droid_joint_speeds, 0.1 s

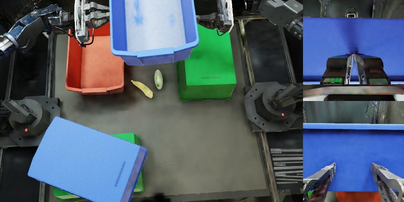R joints -57 -23 33 95 58 77, 201 -125 418, -2 100 0, 100 2 3, 64. L joints 50 -21 32 -99 51 -72, 202 97 407, 4 -100 0, 100 4 0, 0. Camera -285 9 1061, 31 -1 -95, -6 -100 -1

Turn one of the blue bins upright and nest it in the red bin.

[0.29, 0.06, -0.02, 0.05, -0.42, -0.06, 0.03, 0.28, -0.04, 0.06, 0.16, 0.33, -0.04, 1.00]
